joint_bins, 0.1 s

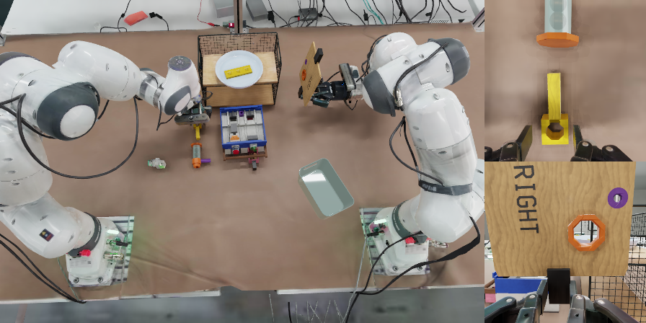R joints 39 48 -41 -120 107 65 -156, 500 -237 137, -3 100 0, 100 3 0, 27. L joints -37 27 0 -124 -1 152 141, 455 187 30, 0 -1 -100, -6 100 -1, 46. Camera -185 17 1055, 40 -1 -91, -4 -100 -1

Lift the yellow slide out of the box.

128 128 128 128 128 128 128 0 127 119 128 129 129 118 127 138
